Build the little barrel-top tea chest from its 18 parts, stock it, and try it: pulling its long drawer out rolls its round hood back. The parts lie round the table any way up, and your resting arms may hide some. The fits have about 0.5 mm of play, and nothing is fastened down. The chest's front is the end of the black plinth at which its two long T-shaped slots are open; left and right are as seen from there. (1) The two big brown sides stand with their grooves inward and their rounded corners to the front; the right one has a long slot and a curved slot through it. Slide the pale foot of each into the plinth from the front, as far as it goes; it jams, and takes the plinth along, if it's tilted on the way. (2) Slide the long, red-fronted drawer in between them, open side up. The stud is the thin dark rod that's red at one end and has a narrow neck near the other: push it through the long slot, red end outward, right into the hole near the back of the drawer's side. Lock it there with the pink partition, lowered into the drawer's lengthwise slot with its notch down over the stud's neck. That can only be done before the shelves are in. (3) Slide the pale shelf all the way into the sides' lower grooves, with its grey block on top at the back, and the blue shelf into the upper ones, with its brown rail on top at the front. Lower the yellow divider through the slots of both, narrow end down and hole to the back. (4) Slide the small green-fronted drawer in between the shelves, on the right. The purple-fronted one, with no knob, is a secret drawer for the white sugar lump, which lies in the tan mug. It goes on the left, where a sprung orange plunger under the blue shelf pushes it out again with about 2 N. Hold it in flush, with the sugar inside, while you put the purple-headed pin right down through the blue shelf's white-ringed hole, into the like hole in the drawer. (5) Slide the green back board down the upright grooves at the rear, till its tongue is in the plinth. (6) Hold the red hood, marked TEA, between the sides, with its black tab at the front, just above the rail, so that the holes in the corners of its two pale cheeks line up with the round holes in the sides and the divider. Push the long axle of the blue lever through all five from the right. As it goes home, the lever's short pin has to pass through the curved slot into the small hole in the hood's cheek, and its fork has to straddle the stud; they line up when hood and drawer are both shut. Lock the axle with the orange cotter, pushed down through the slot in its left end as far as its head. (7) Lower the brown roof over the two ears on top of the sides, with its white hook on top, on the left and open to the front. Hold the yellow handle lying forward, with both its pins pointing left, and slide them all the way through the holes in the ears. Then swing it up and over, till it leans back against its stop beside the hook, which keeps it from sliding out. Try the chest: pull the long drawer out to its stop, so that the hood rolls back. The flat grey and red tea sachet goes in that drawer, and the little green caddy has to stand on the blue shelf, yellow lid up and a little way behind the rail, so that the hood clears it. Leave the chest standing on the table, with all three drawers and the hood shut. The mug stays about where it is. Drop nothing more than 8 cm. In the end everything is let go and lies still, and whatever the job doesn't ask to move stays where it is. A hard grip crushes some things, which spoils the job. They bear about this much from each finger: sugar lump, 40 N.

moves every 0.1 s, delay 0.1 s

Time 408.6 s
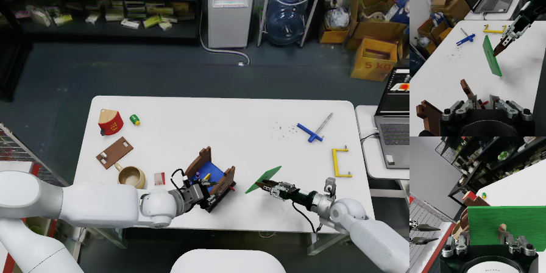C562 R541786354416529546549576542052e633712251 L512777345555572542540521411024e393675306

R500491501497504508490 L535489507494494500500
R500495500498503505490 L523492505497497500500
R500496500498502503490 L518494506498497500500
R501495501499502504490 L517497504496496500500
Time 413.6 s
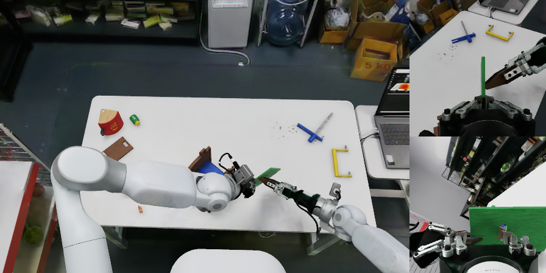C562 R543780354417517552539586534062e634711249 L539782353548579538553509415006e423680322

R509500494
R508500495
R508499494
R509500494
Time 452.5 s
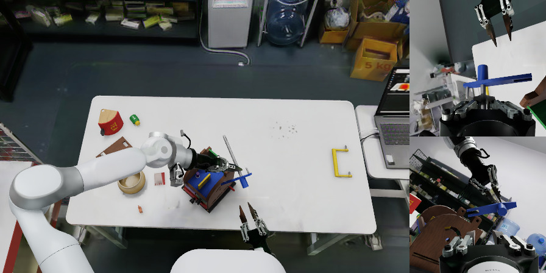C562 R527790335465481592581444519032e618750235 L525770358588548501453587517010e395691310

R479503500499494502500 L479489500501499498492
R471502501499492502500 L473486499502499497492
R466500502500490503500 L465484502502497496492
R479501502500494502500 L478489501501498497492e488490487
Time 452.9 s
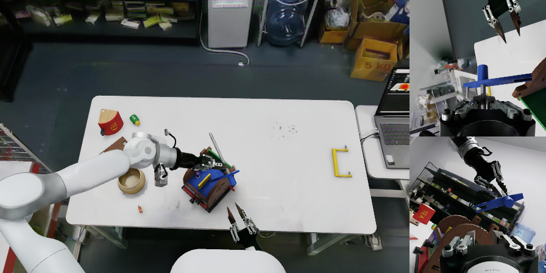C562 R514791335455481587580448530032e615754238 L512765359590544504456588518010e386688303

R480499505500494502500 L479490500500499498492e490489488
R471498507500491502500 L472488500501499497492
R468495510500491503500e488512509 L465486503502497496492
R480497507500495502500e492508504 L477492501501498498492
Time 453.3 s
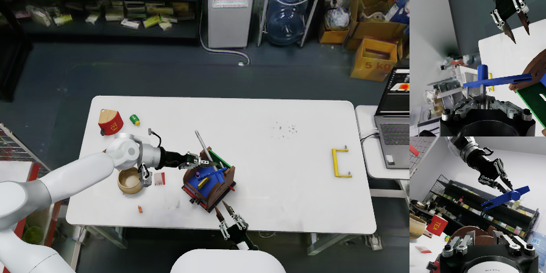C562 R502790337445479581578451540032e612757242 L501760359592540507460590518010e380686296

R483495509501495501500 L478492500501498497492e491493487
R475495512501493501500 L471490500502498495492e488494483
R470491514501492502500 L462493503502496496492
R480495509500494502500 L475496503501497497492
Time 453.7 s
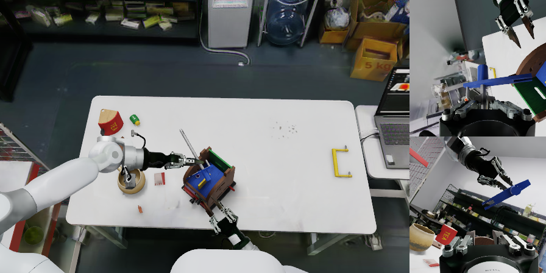C562 R492788341438477575575453547032e608760246 L491757360593534510464592519010e374686290

R482494510501495501500 L476500502502497495492
R474494512501493501500 L470503501502496493492e492504487
R469489514502491502500 L461509503502494493492e491505485
R482494510501495501500 L475507502501497497492
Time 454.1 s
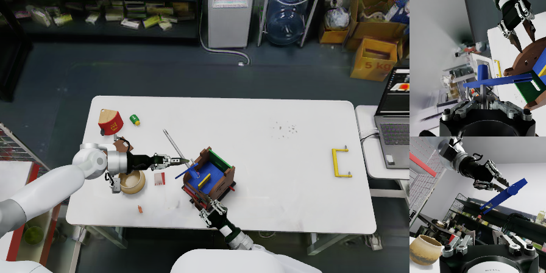C562 R484785345433475569571454552032e605762251 L481756360595526515471594521010e371688284

R496499505e496503501 L483516502501496496492
R500502501 L485525501503496492492
L481535499502495492492
L486527500500497496492
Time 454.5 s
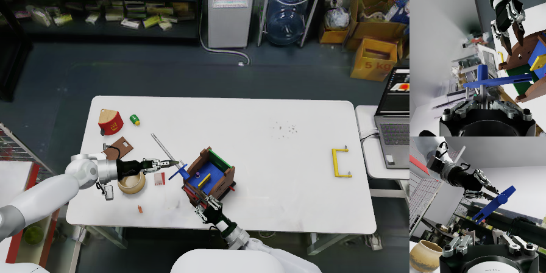C562 R481784347431474567570454554032e603764254 L474762361596516521479595523010e370692284

L493522499500498497492
L497518501502498496492
L498520499501498497492
L498516501
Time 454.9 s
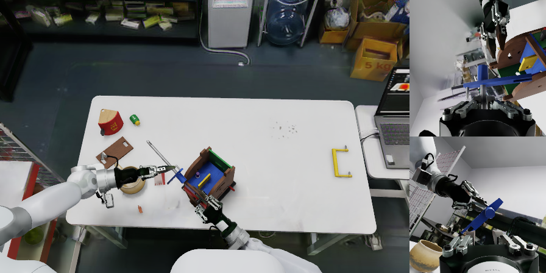C562 R481784347431474567570454554032e603764254 L470772361596510525484596524010e371698287

L499511501500499498492
L499508502
L499508501500499498492e507501510
L499507501e508500511
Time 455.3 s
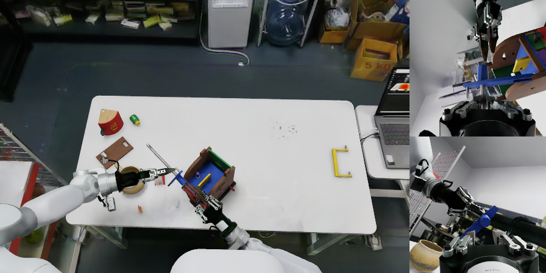C562 R481784347431474567570454554032e603764254 L470775361596508526486596524010e373701289

L499510499501499499492
L498508501
L499507499
hold
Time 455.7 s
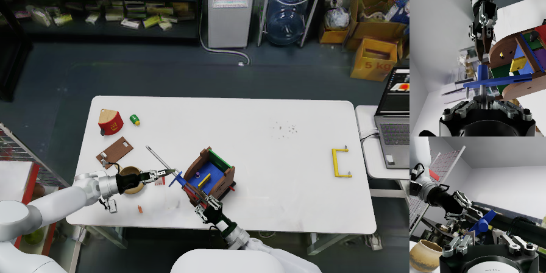C562 R481784347431474567570454554032e603764254 L470779361596506527487596525010e375702292

Le504497505
Le504497505
hold
hold
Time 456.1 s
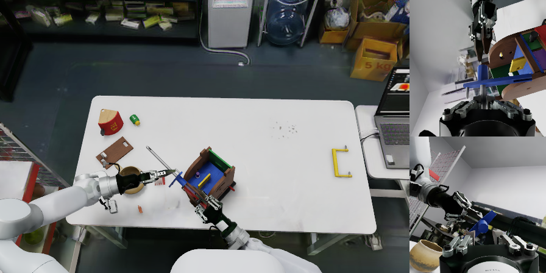C562 R481784347431474567570454554032e602764254 L470779361596506527487596525010e376701293

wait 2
R493498506
R487495511
R487492513501499500500
R490494511
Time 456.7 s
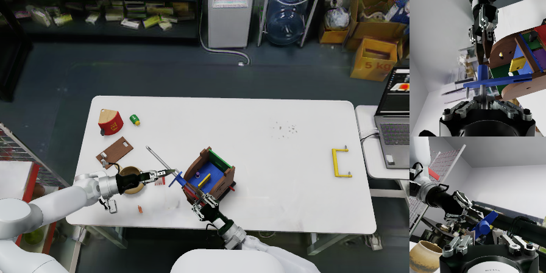C562 R477783350430474567570454555032e600765256 L470779361596506527487596525010e376701293

R493496509
R495497505
R496497505
R496497506
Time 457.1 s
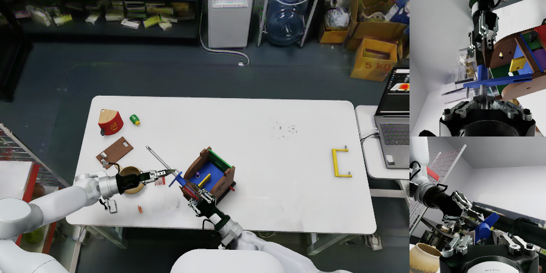C562 R475782352430474567569453555032e599766258 L470779361596506527487596525010e376701293

R496497505
R496498505
R495498505
R496497505
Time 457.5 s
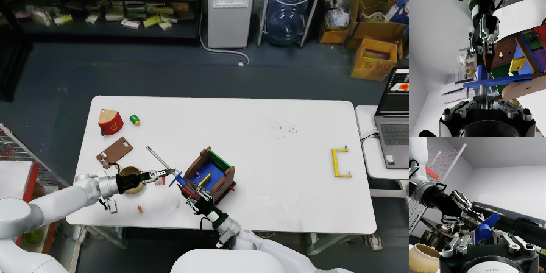C562 R473781354430474567569453555032e597766259 L470779361596506527487596525010e376701293

R499497503
R500498502
R500499501501500500467
R500499501501500500467
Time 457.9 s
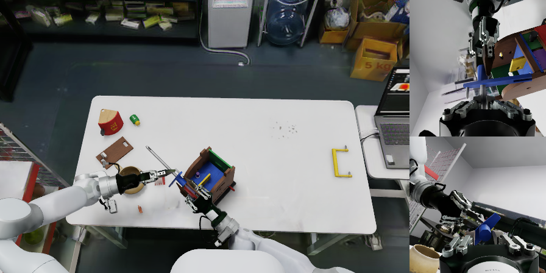C562 R472781355430474567570453554021e597767260 L470779361596506527487596525010e376701293

R500499500500500500479
R500499500500500500481
R500499500500500500481
R500499500500500500481
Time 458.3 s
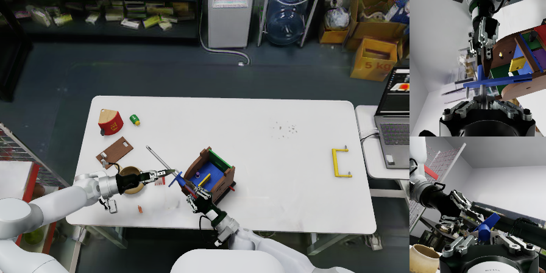C562 R472781355430474567570453554020e596767260 L470779361596506528487596525010e376701293

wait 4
L500500500500500500516
L500500500500500500516
L500500500500500500513
hold
hold
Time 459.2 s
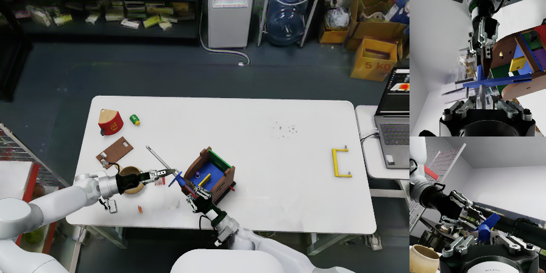C562 R472781355430474567570453554020e597767260 L470779361596506528487596525024e375701292

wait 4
L490500497
L483499495
L479500496
L488501497
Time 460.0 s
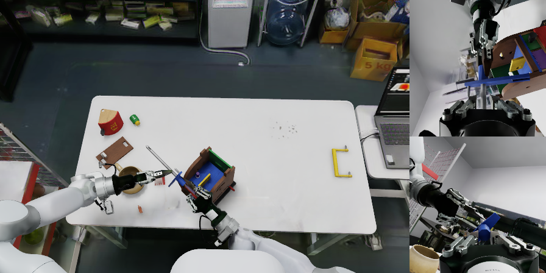C562 R472781355430474567570453554020e597767260 L465778360596505527488596525024e374701291

L490501497
L490500497
L488501498e499496499
L490501498e500496500
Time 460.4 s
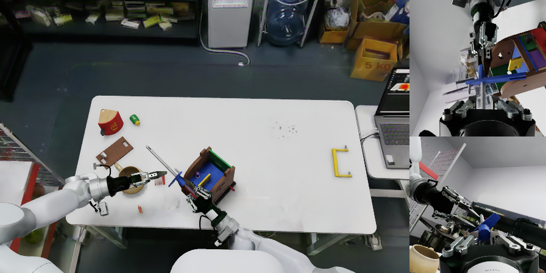C562 R472781355430474567570453554020e597767260 L461778359596505527488596525024e373700289

L492502497
L492501497
L491501498
L493501499
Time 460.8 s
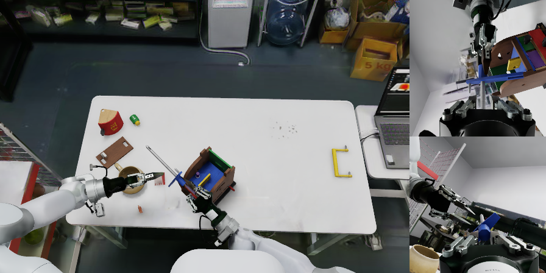C562 R472781355430474567570453554020e597767260 L459778358596505527488596525024e373699289

L496501499
L498501499
L498501499
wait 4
R511495491501500499490
R522490481
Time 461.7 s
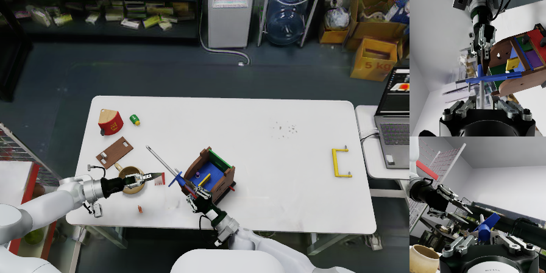C562 R473780355430474567569453554020e598766259 L458778358596505527487596525024e372699288

R525488477
R524488476501500499490
R525488477
R526489478501500498490
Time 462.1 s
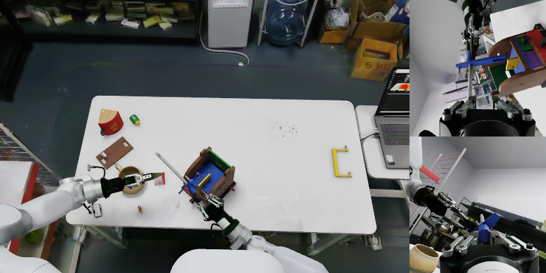C562 R483777346430475567569451553020e608759253 L458778358596505527487596525024e372699288

R527492479503501496490
R529496481505501495490e522480479
R529500482504501494490
R531504485505502492490
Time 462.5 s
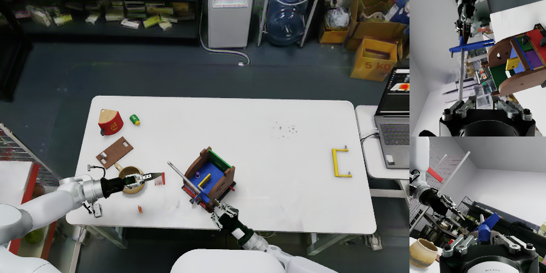C562 R495775337429477566566444551020e617751246 L458778358596505527487596525024e372699288

R531507485506501491490
R530509487506501491490
R530510488506502490490
R530511488507502490490
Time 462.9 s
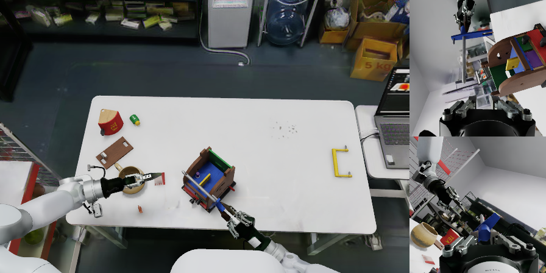C562 R507778331427481566558432544020e624741241 L458778358596505527487596525024e372699288

R528511488506501490490
R529513489506502490490
R531512489507502490490e509482488
R529513489506501490490
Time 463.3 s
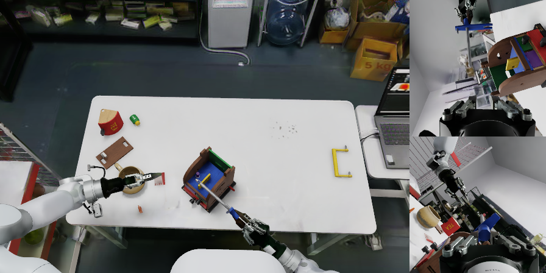C562 R519783326426485566548420536020e629733237 L458778358596505527487596525024e372699288

R530512490506502490490
R531512489507502489490
R529513489506502490490
R530513488506502490490
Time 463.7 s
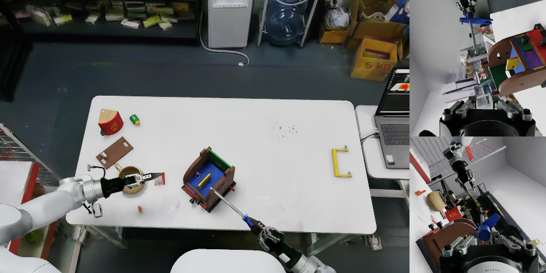C562 R533788321426491567535410526020e632724234 L458778358596505527487596525024e372699288

R530514486506501489490
R529514487505501490490
R528515489506502490490
R529519490507502488490
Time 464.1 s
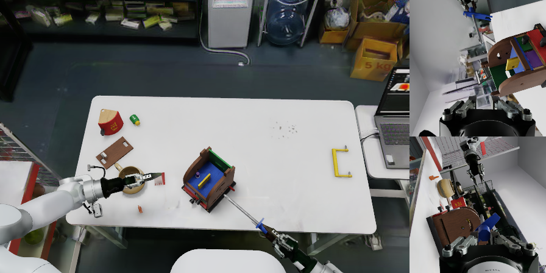C562 R543792316427495568523404517020e633719233 L458778358596505527487596525024e372699288

R523516492505501490490
R506519505504501493490
R492522515504501494490
R488518517504501495490
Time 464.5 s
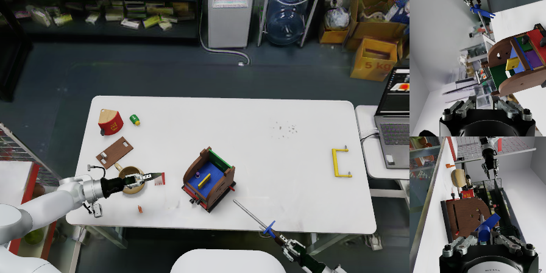C562 R549800316428500569510401511020e633720232 L458778358596505527487596525024e372699288

R489510516503500497490
R489507514
R489505513e494516497
R491504510e495514497
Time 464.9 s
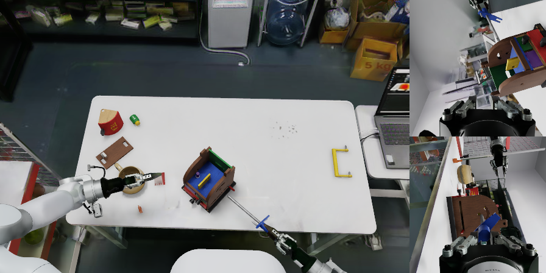C562 R544806322428501569506401508020e631728233 L458778358596505527487596525024e372699288

R493504508
R494504506
R495502506
R495501506
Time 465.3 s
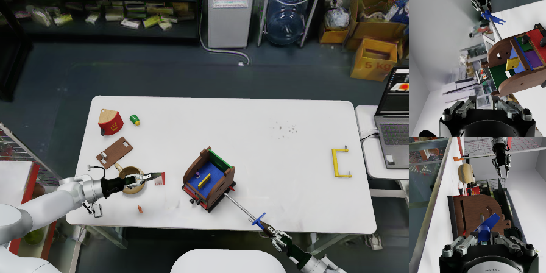C562 R542807324428501569506401508020e629731233 L458778358596505527487596525024e372699288

R494502506
R494501506
R497500504
R499499503
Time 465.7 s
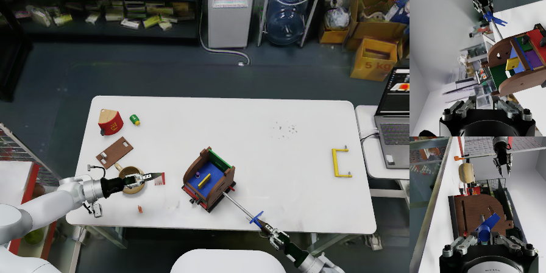C562 R540809326428501569506401508020e628733233 L458778358596505527487596525024e372699288

R499499502
R499498502
R499498501
R499498501
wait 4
L489506509501497506500
L478512517503495511500
